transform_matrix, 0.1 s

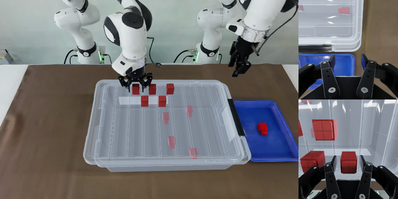R 499 -72 197, 0 0 -100, 0 -100 0, 57. L 482 335 304, 0 0 -100, -100 0 0, 57. Camera 1062 -44 886, -59 4 -80, 2 100 3
right matrix: 1.000 0.004 -0.001 0.499 0.004 -1.000 0.002 -0.072 -0.001 -0.002 -1.000 0.197; gripper: 0.057
left matrix: -0.005 -1.000 0.001 0.482 -1.000 0.005 0.003 0.335 -0.003 -0.001 -1.000 0.304; gripper: 0.057

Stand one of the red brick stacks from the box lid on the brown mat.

right matrix: 1.000 0.003 -0.001 0.500 0.003 -1.000 0.002 -0.073 -0.001 -0.002 -1.000 0.198; gripper: 0.056
left matrix: -0.004 -1.000 0.001 0.482 -1.000 0.004 0.003 0.335 -0.003 -0.001 -1.000 0.304; gripper: 0.056
